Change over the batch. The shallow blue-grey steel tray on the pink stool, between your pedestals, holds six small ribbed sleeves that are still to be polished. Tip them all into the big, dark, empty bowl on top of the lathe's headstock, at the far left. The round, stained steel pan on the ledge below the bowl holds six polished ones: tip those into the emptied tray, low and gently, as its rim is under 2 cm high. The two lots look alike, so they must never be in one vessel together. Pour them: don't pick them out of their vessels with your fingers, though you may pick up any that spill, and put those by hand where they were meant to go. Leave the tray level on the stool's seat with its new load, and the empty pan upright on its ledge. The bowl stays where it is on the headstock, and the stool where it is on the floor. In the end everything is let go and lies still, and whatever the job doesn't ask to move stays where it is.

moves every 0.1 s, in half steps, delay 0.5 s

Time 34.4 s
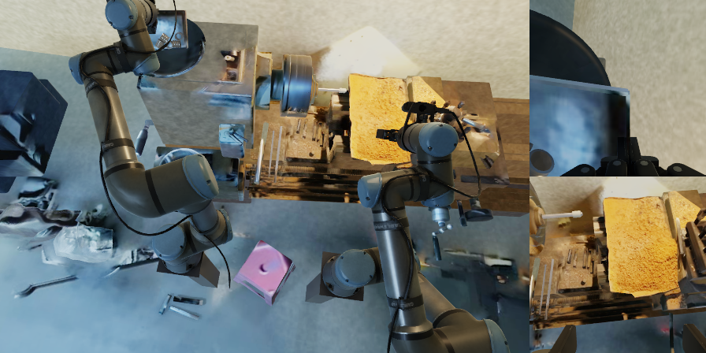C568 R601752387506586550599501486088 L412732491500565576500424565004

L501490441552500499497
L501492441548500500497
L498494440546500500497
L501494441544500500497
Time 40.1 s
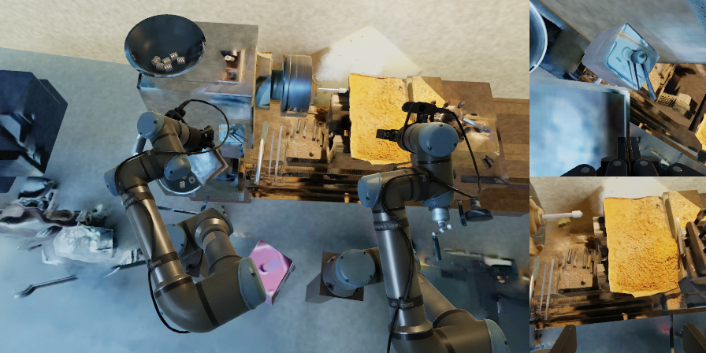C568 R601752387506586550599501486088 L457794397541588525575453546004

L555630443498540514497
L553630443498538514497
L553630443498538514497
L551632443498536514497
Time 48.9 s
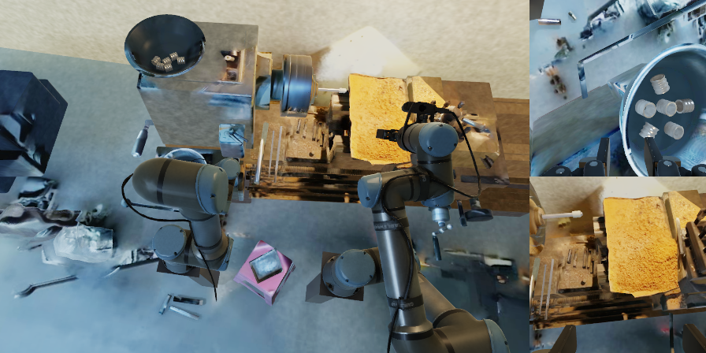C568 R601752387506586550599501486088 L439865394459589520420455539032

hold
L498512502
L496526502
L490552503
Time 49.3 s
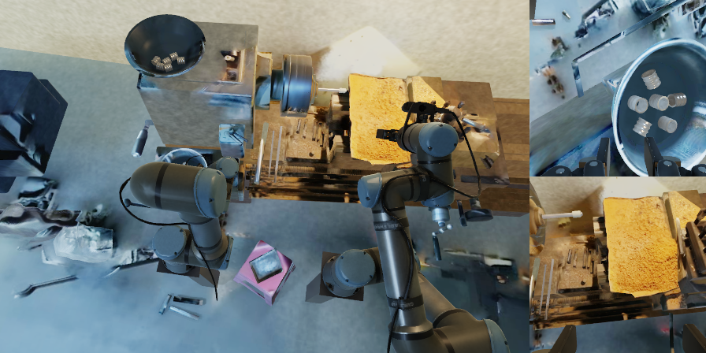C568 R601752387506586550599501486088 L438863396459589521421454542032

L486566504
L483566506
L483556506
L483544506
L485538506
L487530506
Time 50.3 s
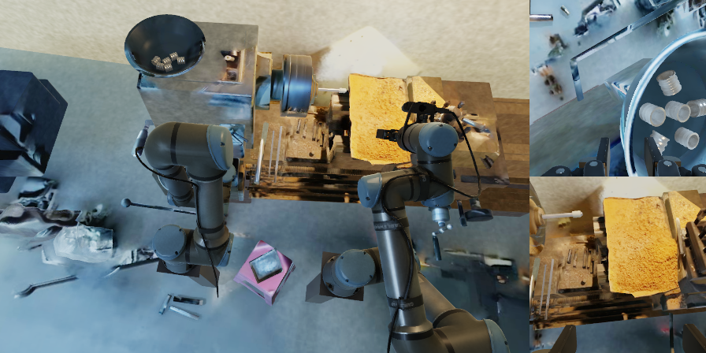C568 R601752387506586550599501486088 L434879398459589521421454541032

L498504500500500500468
L500500500500500500469
L500500500500500500485
L500500500500500500490
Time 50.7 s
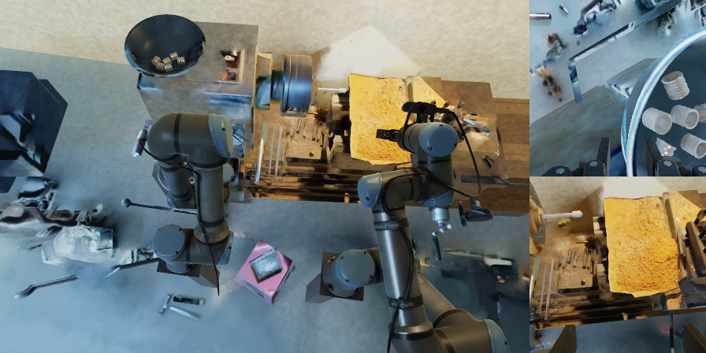C568 R601752387506586550599501486088 L432884399459589521421454541032

L500500500500500500490
L500500500500500500490
hold
hold
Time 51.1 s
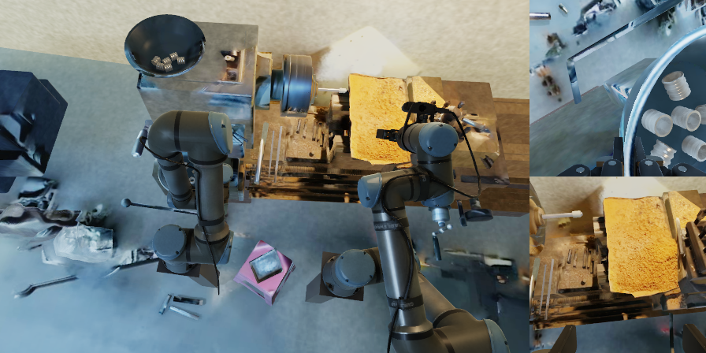C568 R601752387506586550599501486088 L432884399459589521421454541010

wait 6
L500490498
L500482498500500504490
L499466494
L499458492502500504490
L499458490
L499468490
L499484494
L500492498
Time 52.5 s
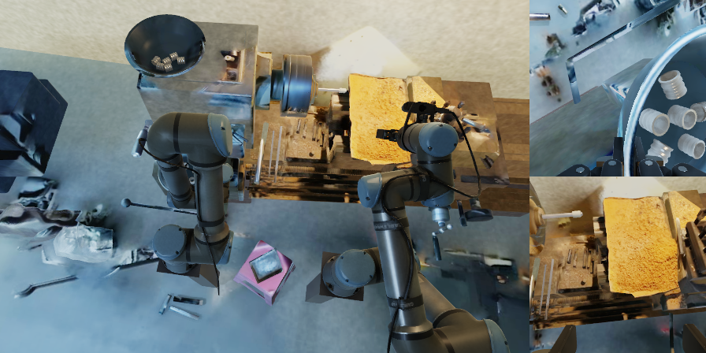C568 R601752387506586550599501486088 L432882399458588521422453541010

hold
hold
hold
hold
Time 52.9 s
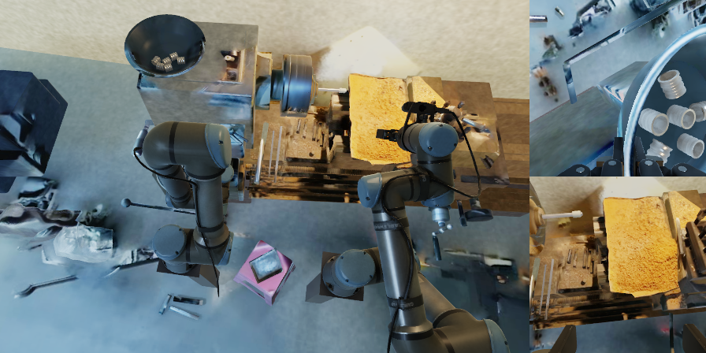C568 R601752387506586550599501486088 L432876397458588522422452541010

L503494496500496502491
L509490491500492502490
L520484485500482502491
L526480483500476500491
L535476477502466500491
L541474473502460500491
L552478467502450498491
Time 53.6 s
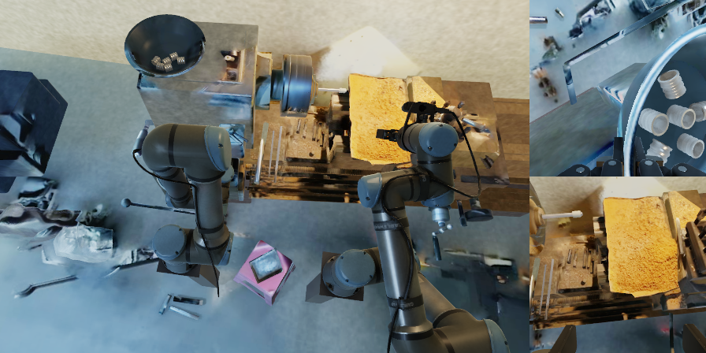C568 R601752387506586550599501486088 L432876397457588522422452540010

L560482464500446496491
L568496463499442494491
L570504465501442494491
L570524467503442492491
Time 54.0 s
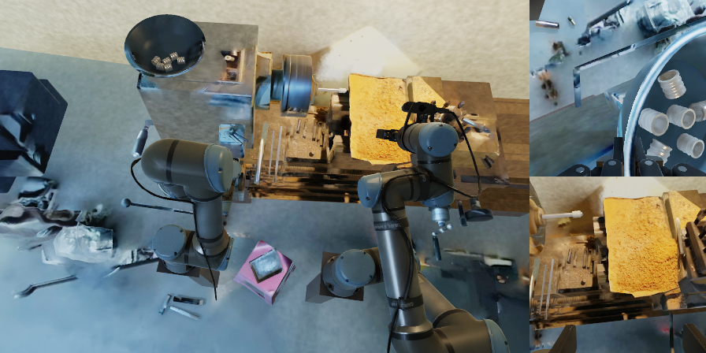C568 R601752387506586550599501486088 L438872392453587513416452523010

L573536469502442488490
L573556473502442486491
L575564474504442485491
L574576477508442485491
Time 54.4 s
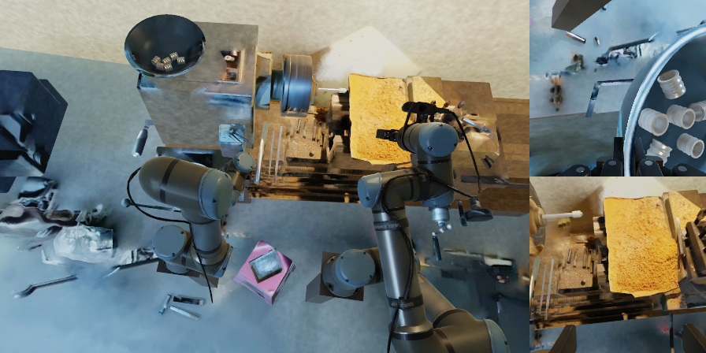C568 R601752387506586550599501486088 L449870385454589496412454492010

L574578481510442485491
L570584483512444484491
L568588483512444486491
L564592484514444486491
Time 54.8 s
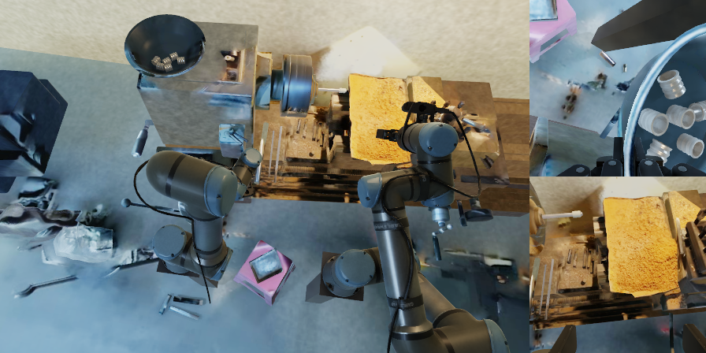C568 R601752387506586550599501486088 L463878380466592483417462459010

L563592484515444488491
L558594483517446490491
L554594483519446490491
L546592480521446491491
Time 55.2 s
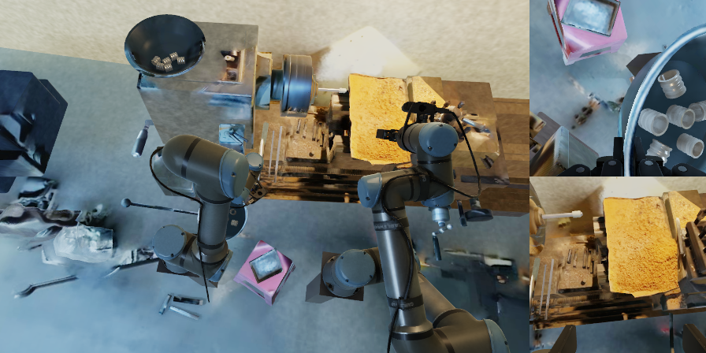C568 R601752387506586550599501486088 L474891378480596480432472433010

L537590475523444493491
L526588468524446495491
L518586467526446497491
L505582461528448498491
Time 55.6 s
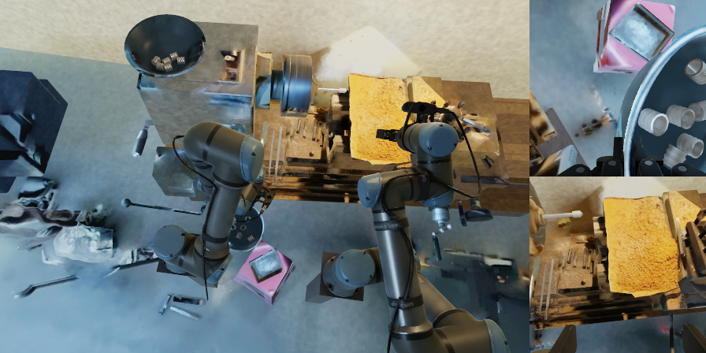C568 R601752387506586550599501486088 L485908375493599486458485411010

L496578456531448502491
L486576451531452504491
L484576450531454508491
L482572452532460510491
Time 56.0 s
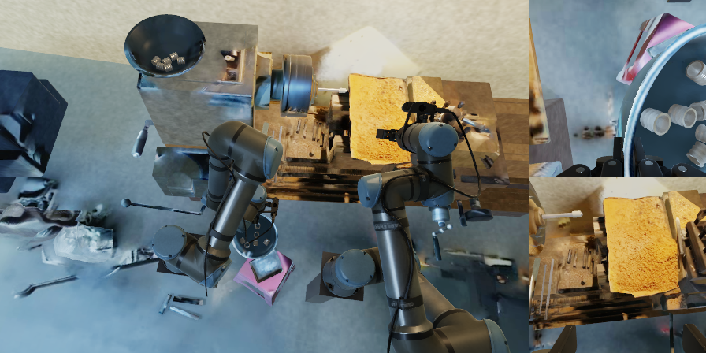C568 R601752387506586550599501486088 L492926370500600502495502400010

L486566455532466510491
L490554465528476511491
L494548468526484511491
L498536480519492510491
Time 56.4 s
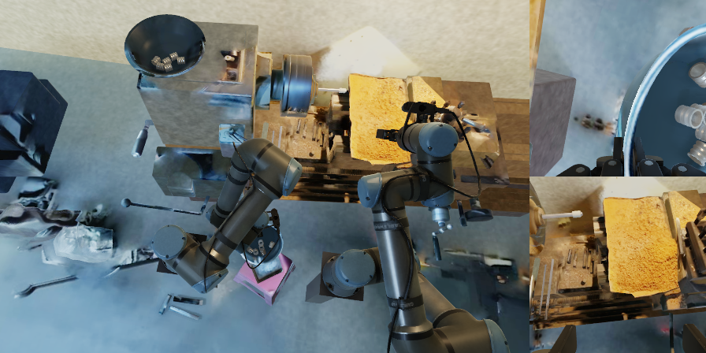C568 R601752387506586550599501486088 L491939362494598521525522406010

L500530484515496506491
L499516492506498503491
L499508494
hold
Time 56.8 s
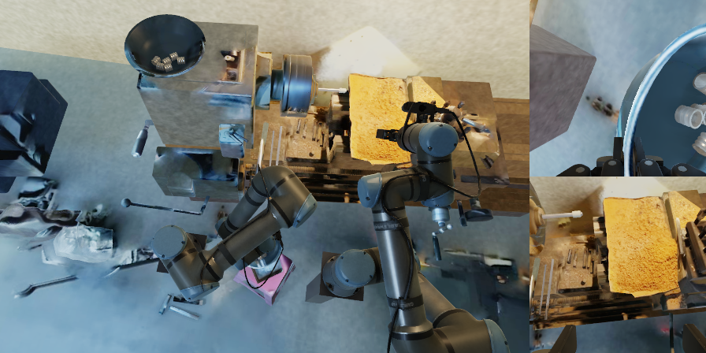C568 R601752387506586550599501486088 L489949356484592535538539416010

hold
hold
L503500494504500503491
L508500487509500505491
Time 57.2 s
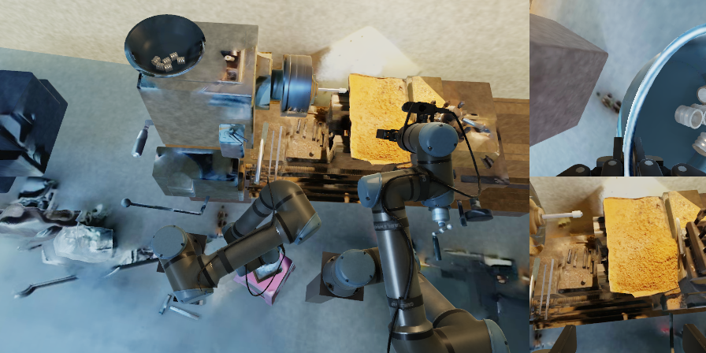C568 R601752387506586550599501486088 L489953354479588543539547421010

L519498475519502510491
L526498466526500511491
L529496460530500514491
L527496460530500512491
L526494463528502513491
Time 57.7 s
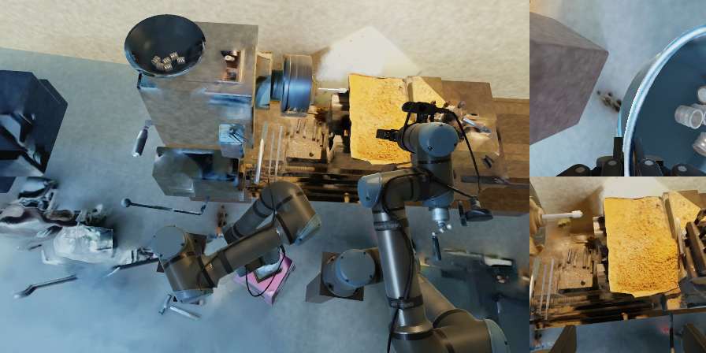C568 R601752387506586550599501486088 L489954353478587544539549422010

L524494465528500511491
L520494467524500511491
L518496469523500509491
L517496472519500510491
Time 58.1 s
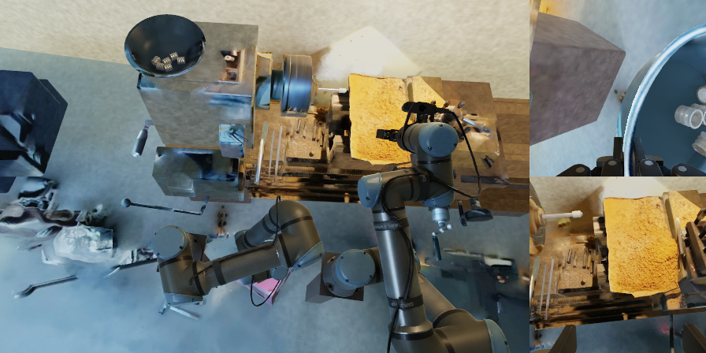C568 R601752387506586550599501486088 L493953346471576558533565432010

L519496473519500510491
L515496476517500508491
L515498476517500508491
L512498480517500506491
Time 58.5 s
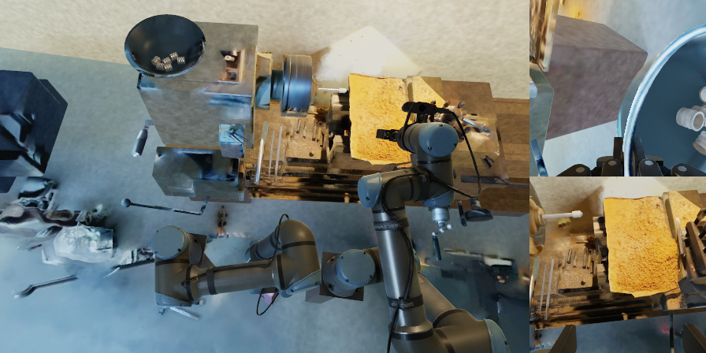C568 R601752387506586550599501486088 L496953339466564569528577443010

L510500481515500508491
L506500485515500506491
L504502487513500508491
L503500492515500506491
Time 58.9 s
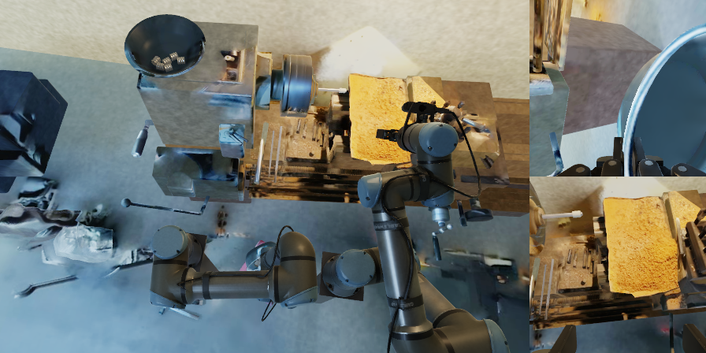C568 R601752387506586550599501486088 L499952335463554575524584451010

L503500494513500506491
L503500494515500506491
L503500492513500508491
L503500490515502508491
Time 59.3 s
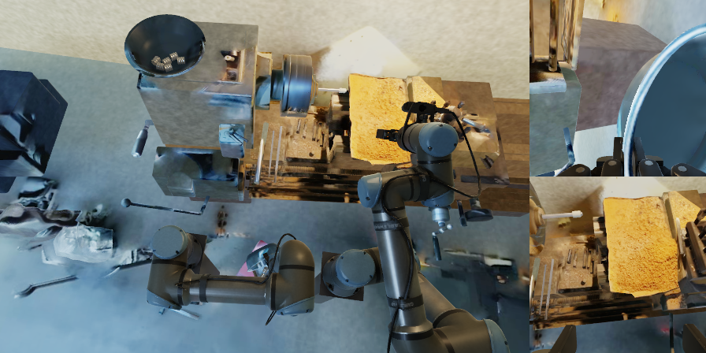C568 R601752387506586550599501486088 L501952332460545580520589460010

L505498489513500506491
L505500489515500506491
L504498487515500506491
L504500487513500508491
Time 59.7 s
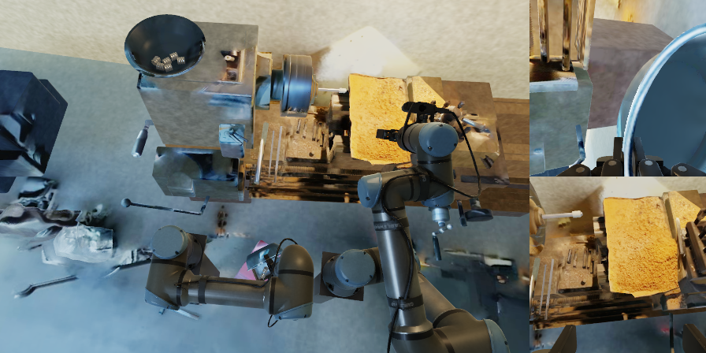C568 R601752387506586550599501486088 L502952330458535584515594469010

L505498489511500507491
L503500494507500505491
hold
hold
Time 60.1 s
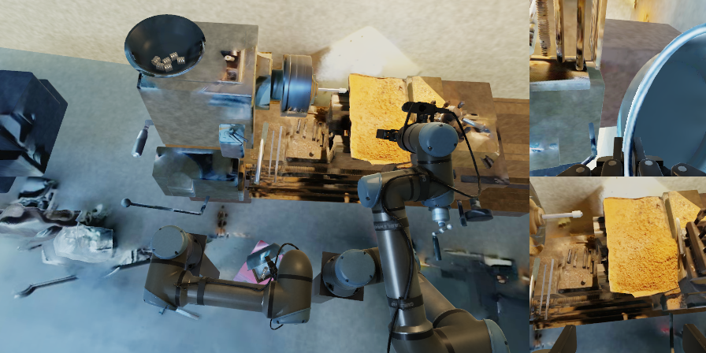C568 R601752387506586550599501486088 L503952328457527586512596476010

hold
hold
hold
L495486507496500497491
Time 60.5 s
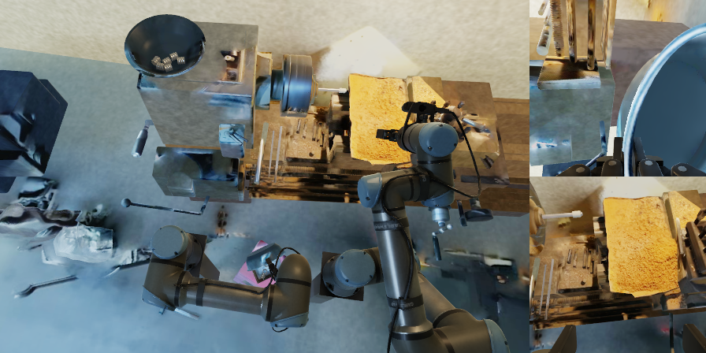C568 R601752387506586550599501486088 L504951327457520588508598482010

L494470513493500495491
L486444530481500490491
L485432542474500487491
L477420559459502481491
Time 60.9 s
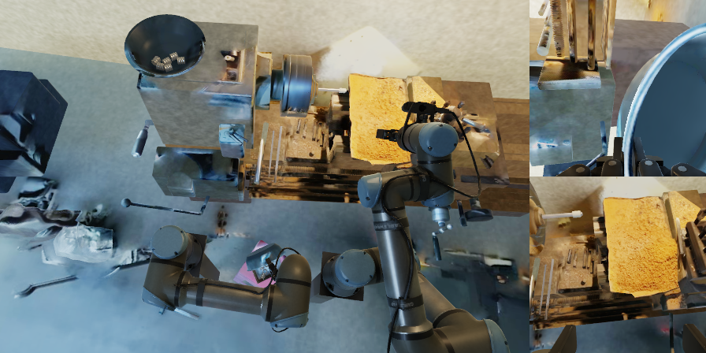C568 R601752387506586550599501486088 L503951327457519588508598482010

L478418567455506477491
L481412573447510476491
L487410572447514476491
L496406567447520478491
